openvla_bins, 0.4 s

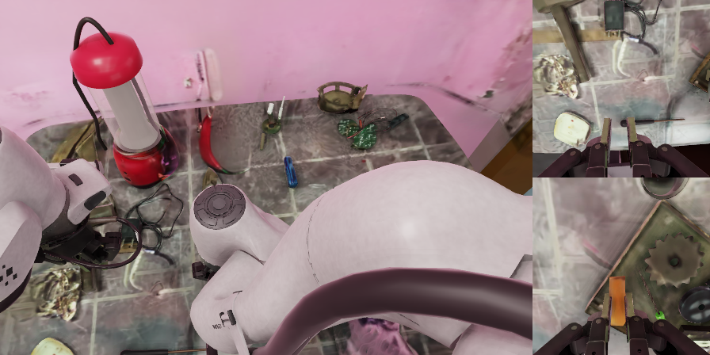R -75 200 827, -4 48 88, 98 -14 13, 19. L -284 140 676, 0 50 87, 100 -6 4, 22. Camera 850, 0 -51 -86

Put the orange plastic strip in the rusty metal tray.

130 134 134 125 130 126 0 128 128 128 128 128 128 60
